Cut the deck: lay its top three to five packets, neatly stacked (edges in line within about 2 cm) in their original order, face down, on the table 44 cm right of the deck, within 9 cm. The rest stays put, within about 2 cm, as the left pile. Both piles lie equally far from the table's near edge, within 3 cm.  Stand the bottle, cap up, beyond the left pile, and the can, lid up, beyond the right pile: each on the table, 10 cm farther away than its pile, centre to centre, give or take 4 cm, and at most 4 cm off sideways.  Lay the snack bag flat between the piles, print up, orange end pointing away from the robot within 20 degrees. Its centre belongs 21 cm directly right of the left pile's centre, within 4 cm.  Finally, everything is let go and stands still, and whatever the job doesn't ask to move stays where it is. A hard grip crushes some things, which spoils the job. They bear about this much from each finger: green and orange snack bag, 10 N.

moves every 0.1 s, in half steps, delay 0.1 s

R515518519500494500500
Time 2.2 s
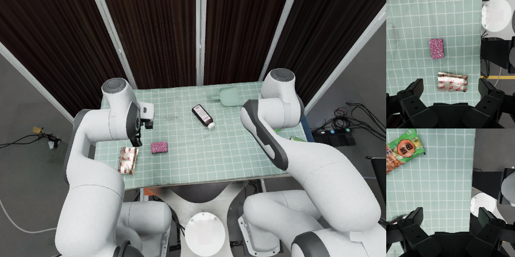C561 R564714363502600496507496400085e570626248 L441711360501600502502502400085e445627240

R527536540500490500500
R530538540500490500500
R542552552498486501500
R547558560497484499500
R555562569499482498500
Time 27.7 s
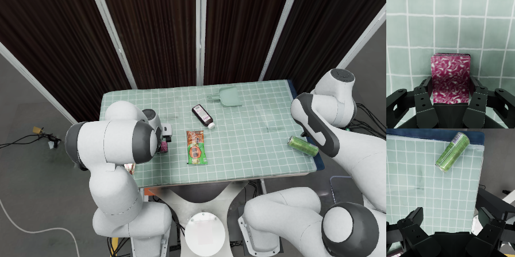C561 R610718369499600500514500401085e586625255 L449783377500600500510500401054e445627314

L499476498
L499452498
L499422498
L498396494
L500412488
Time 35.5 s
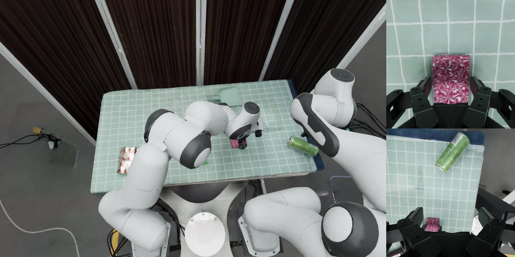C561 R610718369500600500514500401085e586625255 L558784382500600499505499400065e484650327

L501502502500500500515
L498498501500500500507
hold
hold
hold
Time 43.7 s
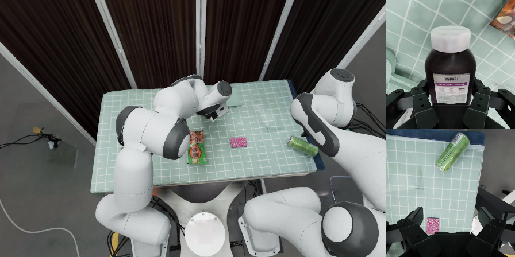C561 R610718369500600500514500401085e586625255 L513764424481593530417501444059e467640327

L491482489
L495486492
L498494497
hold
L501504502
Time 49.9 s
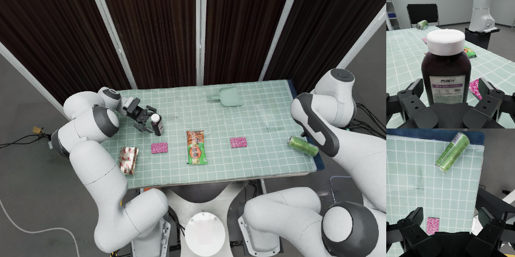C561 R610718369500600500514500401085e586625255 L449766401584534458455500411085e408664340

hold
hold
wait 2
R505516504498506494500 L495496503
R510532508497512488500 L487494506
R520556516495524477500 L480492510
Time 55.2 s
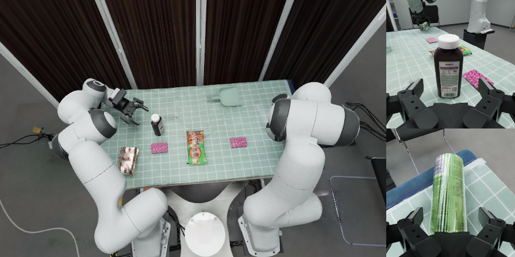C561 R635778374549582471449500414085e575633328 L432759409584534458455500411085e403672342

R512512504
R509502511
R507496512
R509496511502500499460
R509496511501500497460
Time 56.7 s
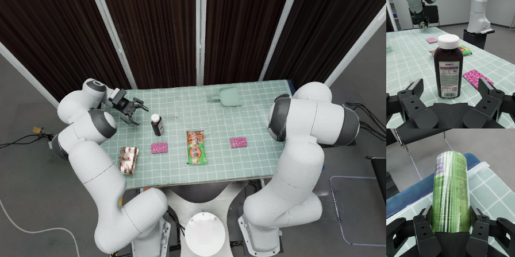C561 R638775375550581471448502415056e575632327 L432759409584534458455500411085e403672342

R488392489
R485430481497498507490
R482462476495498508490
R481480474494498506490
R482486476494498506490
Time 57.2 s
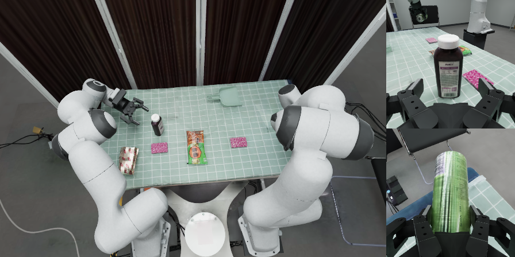C561 R639761377551581473448504414056e576626317 L432759409584534458455500411085e403672342

R484484479494498506490
R486482485497498507490
R489482490
R494488494
R496494498
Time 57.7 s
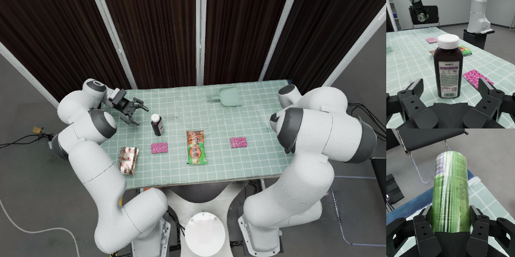C561 R637760375550582471449500414056e576625314 L432759409584534458455500411085e403672342

hold
R500504500
R501506502
R502504503
R502504503
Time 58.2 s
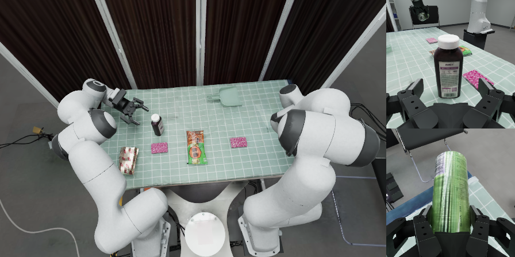C561 R636759374549582471449500414056e576624312 L432759409584533458455500411085e403672342

R502504503
R502504503
R502504503
R502504503
R489492509503498508490
R475482516505496516490
R455466526511494529490
R439450534516490540490
R426442540520488547490
R421440540524486549490
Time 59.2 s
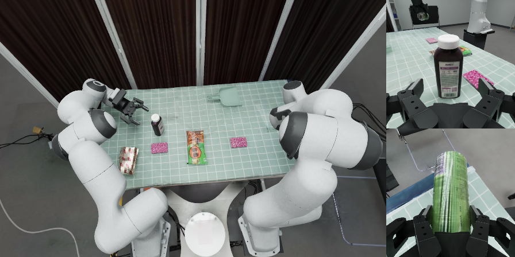C561 R630757376537589474450495413056e576623309 L432759409584533458455500411085e403672342

R418446538524486549490
R414454536524486549490
R410466533523486547490
R405474534521486548490
R431482522516490533490
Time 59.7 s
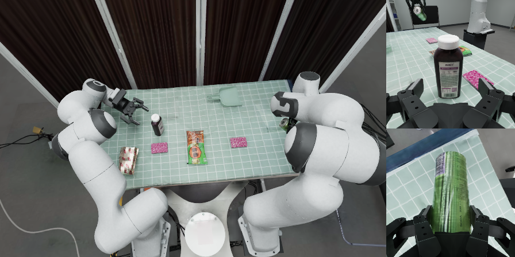C561 R614749385507599487458491409056e576621300 L432759409584533458455500411085e403672342

R431486522516490533490
R426488525515490535490
R439488520514492529490
R434488523515490531490
R427490527515490535490
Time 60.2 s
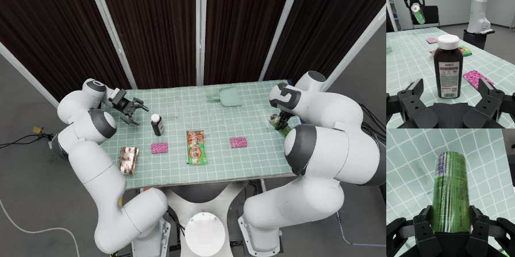C561 R601748390485599495465490407056e576621299 L432759409584533458455500411085e403672342

R445490521511492529490
R439492524513492532490
R435494532514492536490
R449496528511492529490
R446498534511492529490
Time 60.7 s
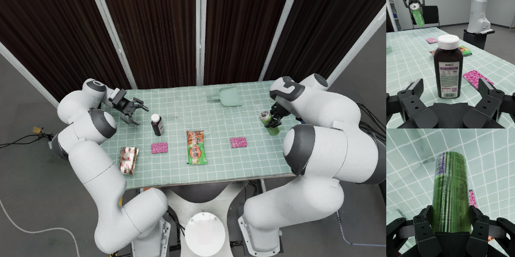C561 R587747393464593502472491404056e575621300 L432759409584533458455500411085e403672342

R437498540512490535490
R450498534510492527490
R444498538512492530490
R436498541512492535490
R450498534511494529490
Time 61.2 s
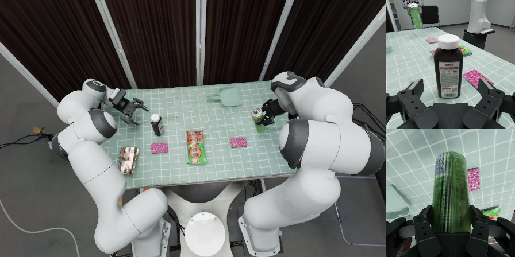C561 R575747398446584507478493403056e574622306 L432759409584534458455500411085e403672342

R444500535511492529490
R437502540511492533490
R448500533509492530490
R447508536511492533490
R447516536513492539490
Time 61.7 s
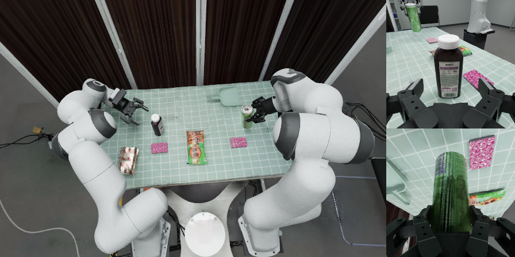C561 R562746403430570509484496401056e573625313 L432759409584534458455500411085e403672342

R461536532510494531490
R477552524506496520490
R490556518502498511490
R495548515503498508490
R497536514502500506490
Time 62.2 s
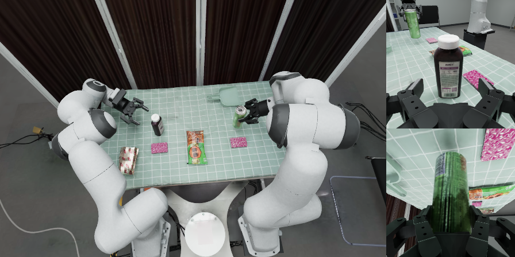C561 R555753406420560509488499401056e572630323 L432759409584534458455500411085e403672342

R500526512502500506490
R504520510
R505516508
R505516508
R504516507
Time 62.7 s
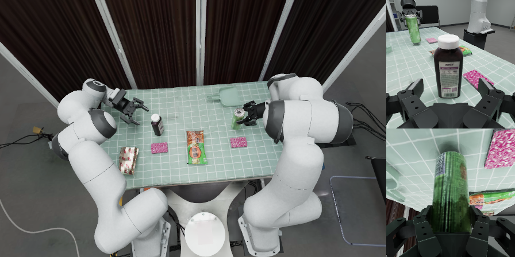C561 R554759407420559509488499401056e571633328 L432759409584534458455500411085e403672342

R503514505
R503510505
R503504505
R503500505
R503498505
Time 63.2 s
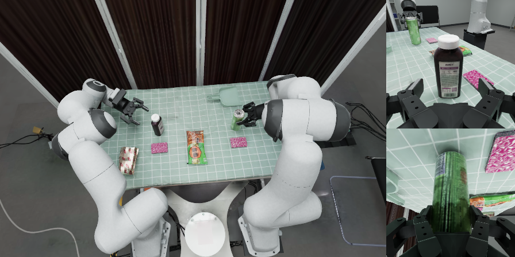C561 R555762407420559509488499401056e571634330 L432759409584534458455500411085e403672342

R503496505500502504530
R503496505500502504530
R503498505500502504530
R504502502501502502523
R503508498500500500515
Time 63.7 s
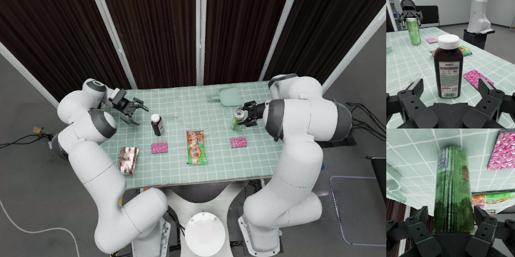C561 R555760408418557510488500401075e572634330 L432759409584534458455500411085e403672342

R500510496499500498506
R497510495
R498508497
R500506496
R501504497
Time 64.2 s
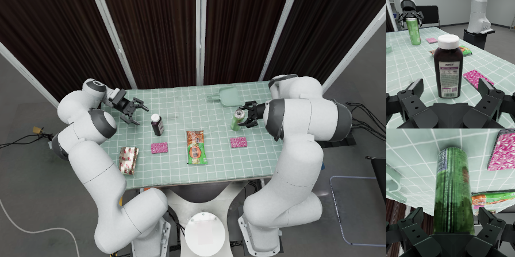C561 R555761408418556510488499401085e573634331 L432759409584534458455500411085e403672342

hold
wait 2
R528482496
R554462492
R587430485
R610398480
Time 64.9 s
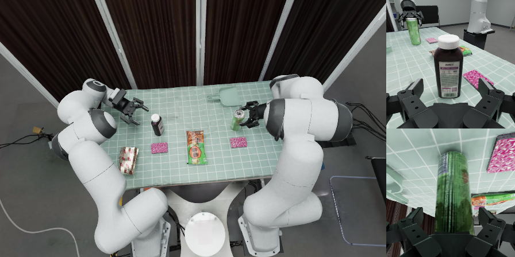C561 R558760408419557511487500401085e573634330 L432759409584534458455500411085e403672342

R590360474
R559334470
R524332466494498502500
R501340464494498502500
R494388464493498500500
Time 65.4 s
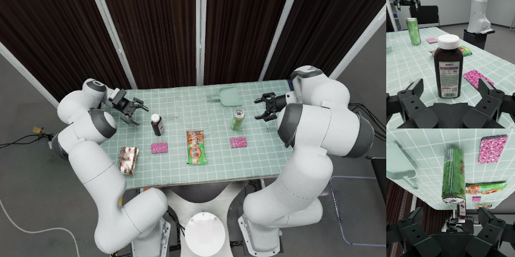C561 R572738407419557512487503401085e577627318 L432759409584534458455500411085e403672342

R495436465491498501500
R496474467491500501500
R497496469489500502500
R499500472488500500500
R501496476490500499500
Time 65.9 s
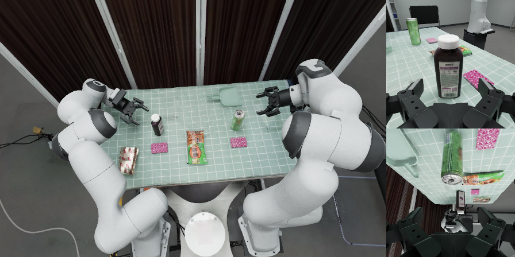C561 R571728405419557512487503401085e577623309 L432759409584534458455500411085e403672342

R503492482493498500500
R501488487
R500490493
R499494498
hold
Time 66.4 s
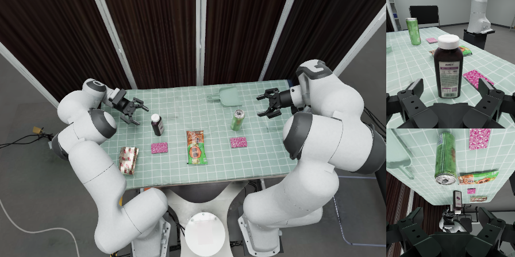C561 R572727402418557510488500401085e577623308 L432759409584534458455500411085e403672342

hold
hold
hold
hold
hold
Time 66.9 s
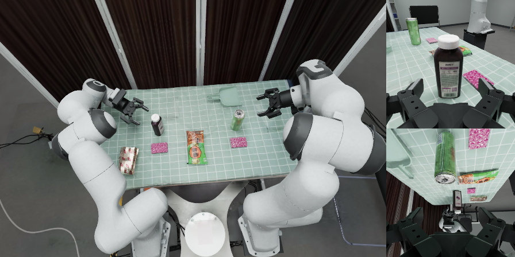C561 R571727402418557510488499401085e577623308 L432759409584534458455500411085e403672342

hold
hold
hold
hold
hold
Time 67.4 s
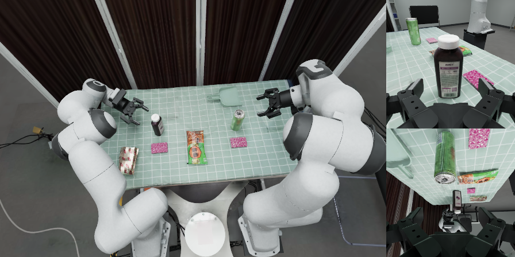C561 R571727402418557510488499401085e577623308 L432759409584534458455500411085e403672342

hold
hold
hold
hold
hold
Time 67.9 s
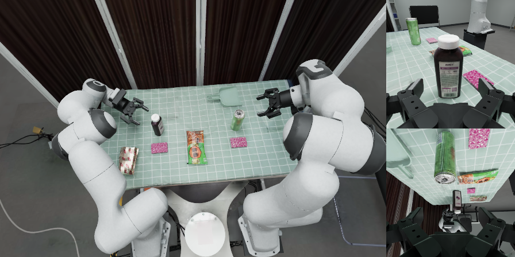C561 R571727402418557510488499401085e577623308 L432759409584534458455500411085e403672342

done
